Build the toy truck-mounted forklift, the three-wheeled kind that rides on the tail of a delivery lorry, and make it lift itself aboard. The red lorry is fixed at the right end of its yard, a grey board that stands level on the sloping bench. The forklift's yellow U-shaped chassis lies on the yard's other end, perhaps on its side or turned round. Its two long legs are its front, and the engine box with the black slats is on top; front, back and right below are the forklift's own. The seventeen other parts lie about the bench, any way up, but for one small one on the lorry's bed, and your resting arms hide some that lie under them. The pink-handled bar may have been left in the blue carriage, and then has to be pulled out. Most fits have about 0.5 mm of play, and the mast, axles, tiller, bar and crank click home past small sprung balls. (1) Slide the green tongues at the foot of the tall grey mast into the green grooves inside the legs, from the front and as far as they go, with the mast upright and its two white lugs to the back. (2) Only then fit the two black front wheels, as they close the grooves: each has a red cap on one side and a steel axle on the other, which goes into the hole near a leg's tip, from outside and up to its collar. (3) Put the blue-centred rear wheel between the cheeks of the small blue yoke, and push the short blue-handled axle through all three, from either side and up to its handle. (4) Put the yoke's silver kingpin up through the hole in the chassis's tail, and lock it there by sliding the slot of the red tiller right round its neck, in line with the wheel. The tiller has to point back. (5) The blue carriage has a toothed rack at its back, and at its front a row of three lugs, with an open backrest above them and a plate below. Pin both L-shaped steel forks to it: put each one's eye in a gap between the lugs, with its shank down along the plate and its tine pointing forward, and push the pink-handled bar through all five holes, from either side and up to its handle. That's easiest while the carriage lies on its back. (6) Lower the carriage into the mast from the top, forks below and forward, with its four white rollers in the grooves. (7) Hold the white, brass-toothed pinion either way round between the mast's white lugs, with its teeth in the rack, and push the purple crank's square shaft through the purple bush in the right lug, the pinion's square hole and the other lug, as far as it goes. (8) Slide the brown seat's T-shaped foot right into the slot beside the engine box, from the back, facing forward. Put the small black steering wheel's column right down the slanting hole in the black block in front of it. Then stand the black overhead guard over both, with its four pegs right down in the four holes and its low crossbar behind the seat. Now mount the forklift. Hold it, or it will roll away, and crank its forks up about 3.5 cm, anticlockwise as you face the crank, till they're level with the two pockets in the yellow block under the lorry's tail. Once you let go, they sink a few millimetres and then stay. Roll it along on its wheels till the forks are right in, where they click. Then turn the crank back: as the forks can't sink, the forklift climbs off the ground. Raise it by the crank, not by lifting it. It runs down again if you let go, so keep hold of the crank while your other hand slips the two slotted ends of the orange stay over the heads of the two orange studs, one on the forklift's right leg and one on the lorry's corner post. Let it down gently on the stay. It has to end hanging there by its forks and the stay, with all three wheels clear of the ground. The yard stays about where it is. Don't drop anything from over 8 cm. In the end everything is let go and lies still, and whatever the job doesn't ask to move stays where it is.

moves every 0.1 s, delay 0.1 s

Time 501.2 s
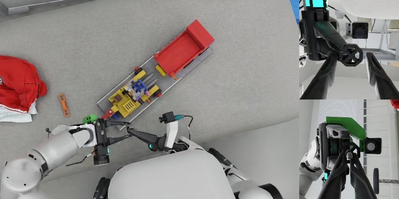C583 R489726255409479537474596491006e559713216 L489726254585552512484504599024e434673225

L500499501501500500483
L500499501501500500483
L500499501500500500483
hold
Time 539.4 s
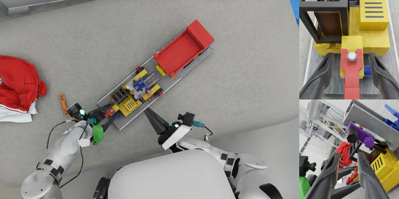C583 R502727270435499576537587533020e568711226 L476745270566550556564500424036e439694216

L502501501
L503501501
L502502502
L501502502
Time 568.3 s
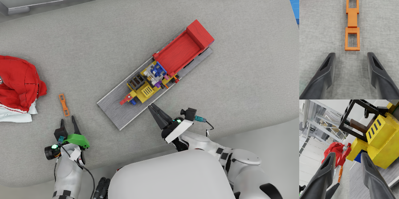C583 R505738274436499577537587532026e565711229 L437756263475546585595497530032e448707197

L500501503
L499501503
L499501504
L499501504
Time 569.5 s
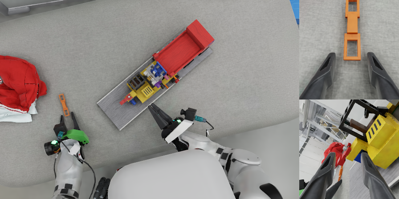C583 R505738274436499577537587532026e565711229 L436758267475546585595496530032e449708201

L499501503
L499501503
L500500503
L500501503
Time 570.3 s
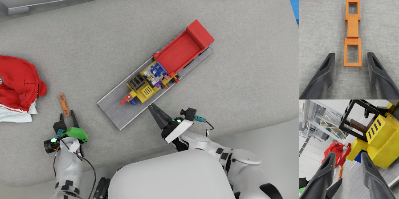C583 R505738274436499577537587532026e565711229 L436758268475546585595496530032e450708203

hold
hold
L500500500500501500469
L500500500500501500469
L499500500500500500483
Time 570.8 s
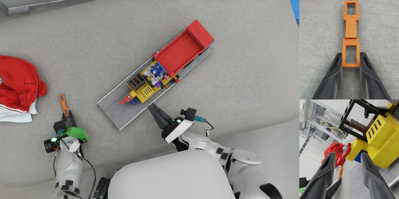C583 R505738274436499577537587532026e565711229 L436758268476546586596496529014e450708203

L499500500500500500487
L500500500500500500487
L500500500500500500487
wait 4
L500494500
L500488500
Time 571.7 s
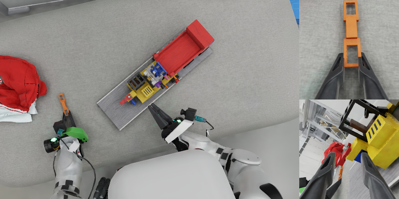C583 R505738274436499577537587532026e565711229 L436758269476545586596496529014e450707203

L499482498
L500476498
L499478498
L500483498
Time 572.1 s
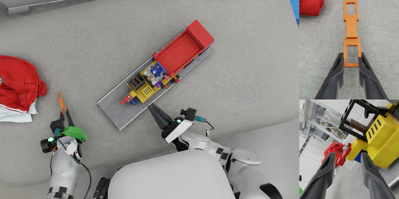C583 R505738274436499577537587532026e565711229 L436749269476545586596496529014e445705198

L500492499
L500498499
L499501499
L499501499
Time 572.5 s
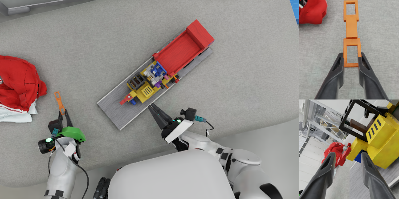C583 R505738274436499577537587532026e565711229 L436746269476545586596496529014e443704196

hold
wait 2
R501500501499500499500e501500500
R502502504496499498500e504499502
R504504507493498496500e506497504
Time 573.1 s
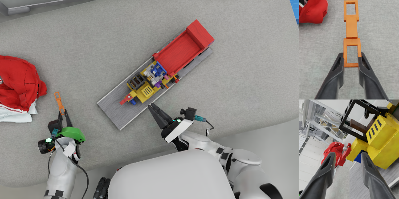C583 R505738274435502576537588530026e566711229 L436746269476546586596496529014e443704196

R505504511490497494500e509496506
R506504512487496494500e511495507
R506503511484495495500e512494508
R506501508482493495500e514492509
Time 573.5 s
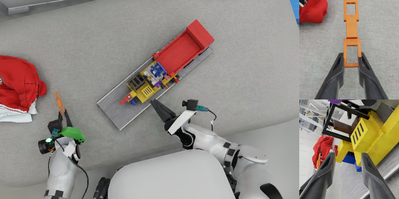C583 R507741278431522569543589514026e570709232 L436746269476546586596496529014e443704196

R506497504481491496500e515491509
R505493499480489498500e515490508
R503489494479487500500e515490508
R502486490480486501500e514490508
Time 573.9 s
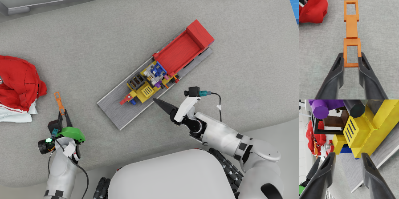C583 R509739278424541550546589496026e575706235 L436746269476546586596496529014e443704196

R502483487482487502500e513490507
R502482486484487503500e511491505
R502483486487488503500e509492504
R502486489491491502500e507493503
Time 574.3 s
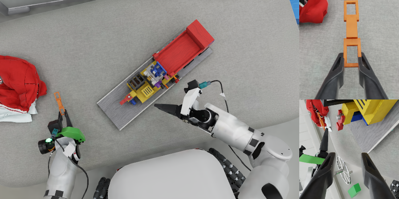C583 R509732271414548519545587480026e580702237 L436746269476546586596496529014e443704196

R502491493495495501500e504496502
R501496497e502498501
hold
hold
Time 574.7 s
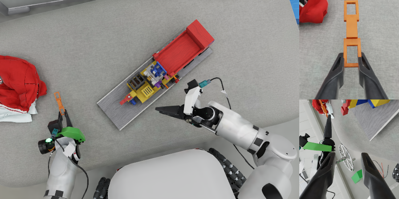C583 R510730270413548514545587478026e581700238 L436746269476546586596496529014e443704196

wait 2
L502500500500501501490e500500500
L507498501500504503490e501501499
L515497501500508506490e501501498
L521496502501511507490e502502497
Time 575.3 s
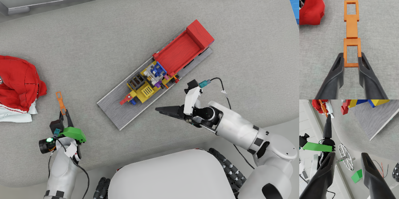C583 R510729269413548513545587478026e581700238 L439745269479544587597501523014e443704196

L526494502501513509490e503502497
L530492501502514511490e503502496
L532491500503515512490e503502496
L532490499504515512490e504502495
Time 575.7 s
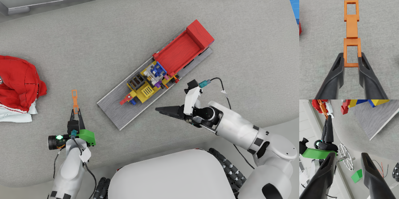C583 R510729269413548513545587478026e581700238 L450742269490539591598517503014e444704194

L531488498505514513490e504502495
L529487498505513513490e503502495
L526487498506511511490e503502496
L524487497506510510490e503502496
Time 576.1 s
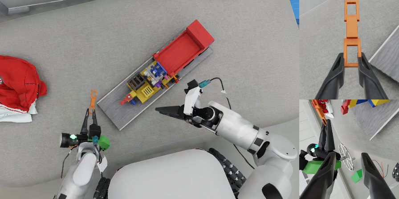C583 R510729269413548513545587478026e581700238 L461737269500532595593535488014e445705193

L519489497505508508490e503501496
L514492497504505506490e502501498
L509495498502503503490e501501499
L504498500e501501500
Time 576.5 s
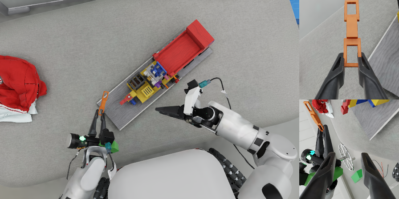C583 R510729269413548513545587478026e581700238 L468732268506525597587546482014e446705191

hold
hold
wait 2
L502500500501501501490e502501500
L507500501503502504490e504503501
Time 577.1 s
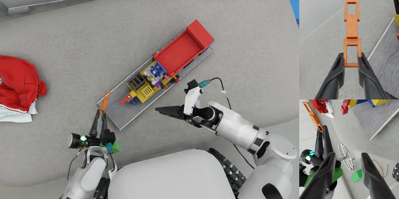C583 R510729269413548513545587478026e581700238 L468732268507525597587546482014e447706191

L513501502505505507490e507504503
L519500503508508510490e509506505
L525500503509510512490e511507505
L530500502510512514490e513508506
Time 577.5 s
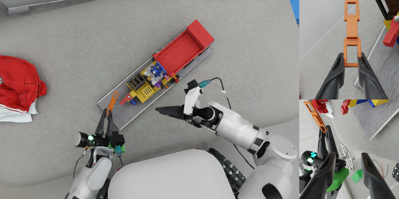C583 R510729269413548513545587478026e581700238 L474733268513518598578558479014e450708192

L534500501511513514490e514507507
L537500499511514514490e515507507
L537500498511515514490e514506507
L535501497510514513490e513505507
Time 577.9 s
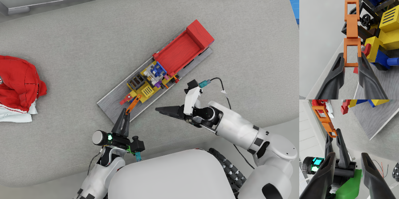C583 R510729269413548513545587478026e581700238 L489733268529507595559577476014e455711195

L530501496508512510490e511504506
L523500496506509507490e509503504
L514500498504506505490e506502503
L506499500502503502490e502501502
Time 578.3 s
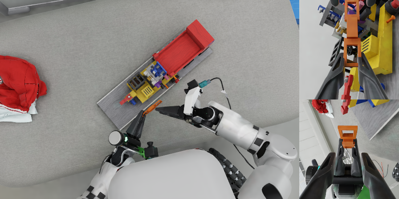C583 R510729269413548513545587478026e581700238 L500734266544502590543587477014e459712197

L502499501
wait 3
R499501500
R499502500
R498502500
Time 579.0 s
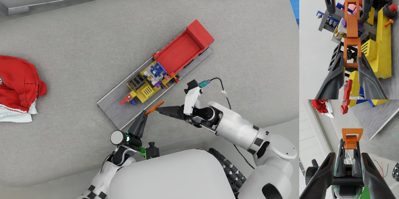C583 R510730269413548513545587478026e581700238 L501733266544502590543587477014e460712197

R498502499499500501500
R498503499
R498503499
R498502499
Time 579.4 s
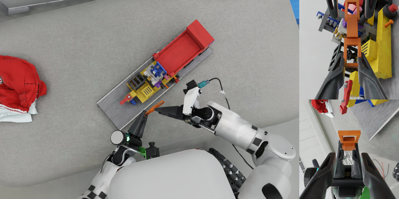C583 R509730269413548513544587478026e580701238 L501733266545502589543588477014e460712197

R497502500
R497502501
R497502501
R497502500e496505496
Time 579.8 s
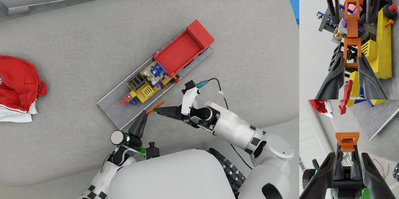C583 R508731269413548513544587478026e579701238 L501733266545502589542588477014e460712197

R497501500e496505496
R497502500
R497502500
R497502500
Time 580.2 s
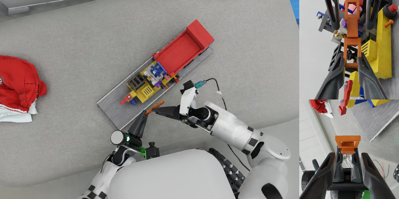C583 R507732269413547513544587478026e578703237 L501733266545502589542588477014e460712197

R497502501
R497502501
R497502501
R498501500
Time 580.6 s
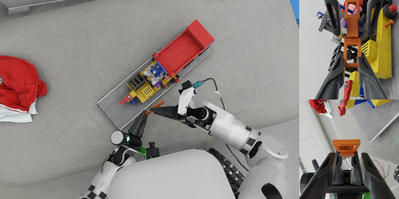C583 R506733269413548512544587478026e577703237 L501733266545502589542588477014e460712197

R498501500
R497501500
R497502501
R498501501
